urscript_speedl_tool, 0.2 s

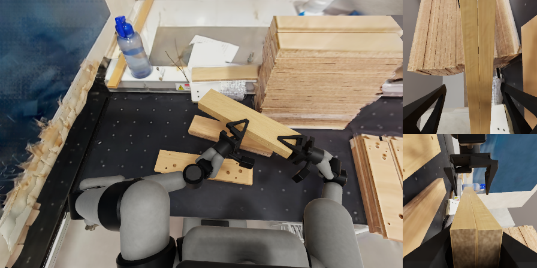R 250 560 285, -90 -4 42, 6 -100 2, 37. L 133 552 332, 71 1 70, -1 100 0, 88. Camera 738, -2 87 49, 100 2 0

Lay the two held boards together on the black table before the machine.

speedl(in_tool([0.002, 0.001, 0.000, 0.01, -0.03, -0.02]), a=5) # right
rq_move(255) # right
speedl(in_tool([-0.002, 0.002, -0.001, 0.00, 0.00, -0.02]), a=5) # left
rq_move(1) # left
